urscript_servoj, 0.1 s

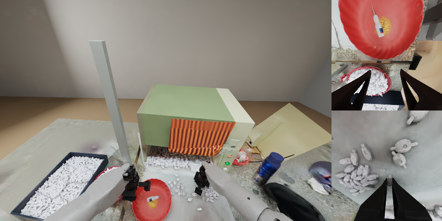R joints -30 -26 50 61 61 32 66, 588 -196 13, -2 0 -100, 50 86 -1, 11. L joints 17 45 -42 -101 -41 36 83, 471 242 152, 0 0 -100, -100 0 0, 70. Torso joints -158. Base. Camera 152 60 912, 85 1 -53, 2 -100 2
servoj([-0.5301, -0.4477, 0.8814, 1.0626, 1.0697, 0.5622, 1.1555]) # right
rq_move(223) # right
servoj([0.2998, 0.7926, -0.7291, -1.7560, -0.7236, 0.6312, 1.4431]) # left
rq_move(57) # left
set_torso([-0.158])
set_base([0.000, 0.000, 0.0000])

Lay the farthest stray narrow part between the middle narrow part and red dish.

servoj([-0.5296, -0.4494, 0.8803, 1.0725, 1.0655, 0.5603, 1.1592]) # right
rq_move(241) # right
rq_move(56) # left
set_base([0.000, 0.000, 0.0006])
